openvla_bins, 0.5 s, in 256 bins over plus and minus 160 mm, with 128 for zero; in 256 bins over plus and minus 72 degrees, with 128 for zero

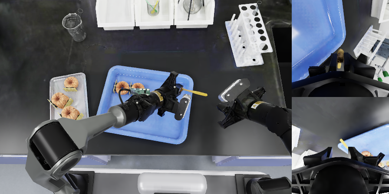R 256 18 727, -26 -17 95, -76 64 -9, 37. L 114 -25 814, 60 -26 75, 23 -85 -47, 12. Camera 856, -7 -36 -93

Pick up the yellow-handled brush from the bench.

84 121 136 120 112 98 108 83 148 107 159 126 138 0
